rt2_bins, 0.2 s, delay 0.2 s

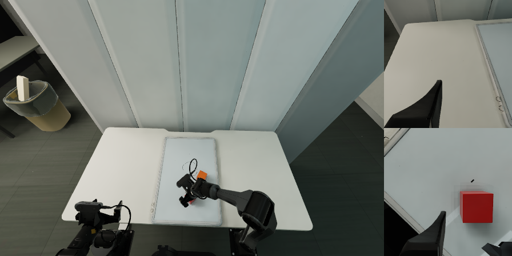R 203 -48 109, 17 17 -97, 68 -73 -1, 100. L 113 304 289, 84 1 -55, -4 -100 -8, 100. Camera -74 -52 1000, 65 0 -76, -1 -100 0

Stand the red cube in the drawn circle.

0 128 128 128 128 128 128 0 128 128 128 128 128 128 0
